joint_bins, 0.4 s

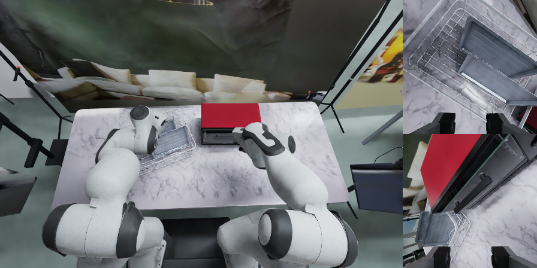R joints 16 -26 -28 -163 54 144 25, 389 -232 252, 38 58 -72, -44 -57 -69, 37. L joints 6 -19 -14 -152 -6 141 -12, 426 164 272, 14 -1 -99, 80 -59 12, 28. Camera -113 -40 1241, 50 -2 -87, -4 -100 0

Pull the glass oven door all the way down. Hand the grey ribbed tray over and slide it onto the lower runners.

153 155 94 138 217 106 71 123 142 151 109 142 145 143 53 97
